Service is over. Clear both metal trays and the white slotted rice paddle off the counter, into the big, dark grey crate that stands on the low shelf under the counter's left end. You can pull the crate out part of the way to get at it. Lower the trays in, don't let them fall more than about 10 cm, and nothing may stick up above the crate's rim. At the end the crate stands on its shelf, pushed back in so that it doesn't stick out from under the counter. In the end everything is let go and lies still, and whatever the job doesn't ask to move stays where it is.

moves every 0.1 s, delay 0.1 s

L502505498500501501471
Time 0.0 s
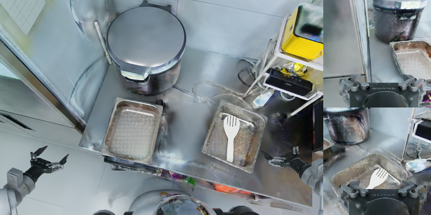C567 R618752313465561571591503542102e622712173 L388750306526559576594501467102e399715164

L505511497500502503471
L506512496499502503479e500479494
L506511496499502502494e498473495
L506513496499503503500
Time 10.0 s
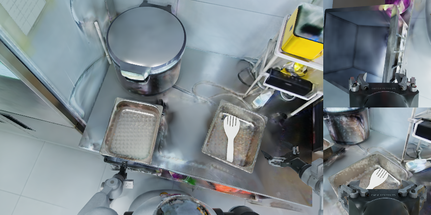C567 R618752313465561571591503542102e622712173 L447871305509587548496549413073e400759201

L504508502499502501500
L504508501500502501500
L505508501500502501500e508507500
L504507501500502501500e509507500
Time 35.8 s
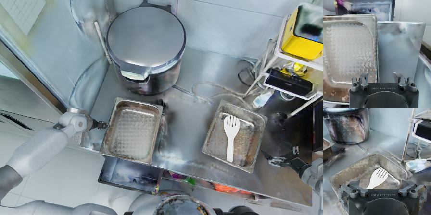C567 R618752313465561571591503542102e622712173 L425783344516595528403510522064e369677249

hold
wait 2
L503506501497500499500
L505511502494501498500
L502509503495500499500e514476523
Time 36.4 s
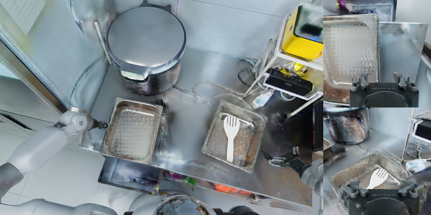C567 R618752313465561571591503542102e622712173 L427784343518595525403512522064e371675252

L501509503495500499500e517474524
L501512502494501499500
L500514502493500499500
L502513502493500498500e520484527
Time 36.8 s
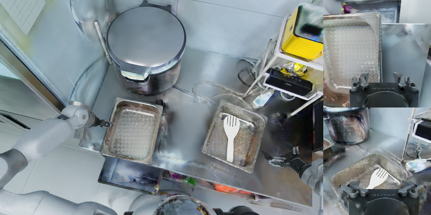C567 R618752313465561571591503542102e622712173 L428789344521596517404517521064e377667262

L502510504495500498500e523481526
L498510503495500500500
L499510501495500500500
L501508502496500499500
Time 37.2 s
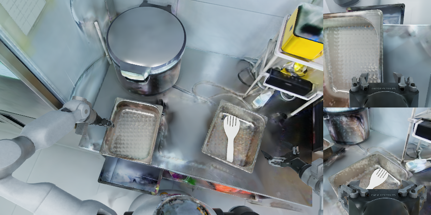C567 R618752313465561571591503542102e622712173 L430793345524597509404521520064e384662272

L502507502497500499500e522486520
L502506501497500499500e526482521
L498506501497501500500
L498506501497500500500
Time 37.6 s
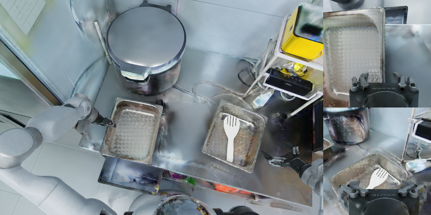C567 R618752313465561571591503542102e622712173 L431795345526596505405525520064e391658279

L500506500e520492515
L503504502498500499500e525488517
L498504500497501500500
L497505501
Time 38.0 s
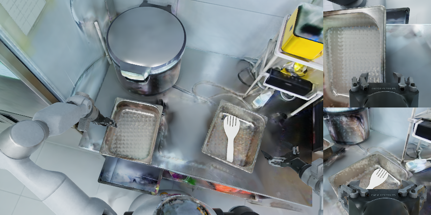C567 R618752313465561571591503542102e622712173 L432797346527596501405526519064e397656285

L500506500497500500500e518496513
L502505500497500499500e524495516
L499505502498500500500
L498506501498500500500
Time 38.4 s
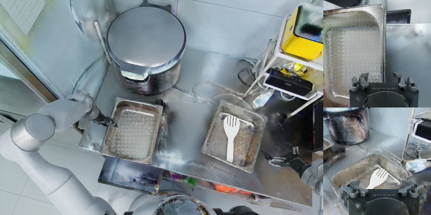C567 R618752313465561571591503542102e622712173 L433799346528596498406528518064e404655290

L500506500497500500500e518500513
L501504501e523497514
L498502501
L497502499
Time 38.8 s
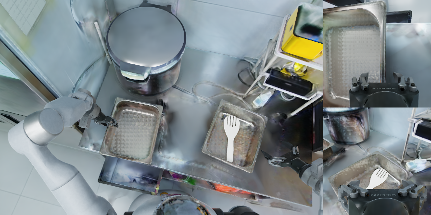C567 R618752313465561571591503542102e622712173 L433801346529596495406529518064e409655294

hold
hold
hold
L500500500499500500460
L500500500499500500460
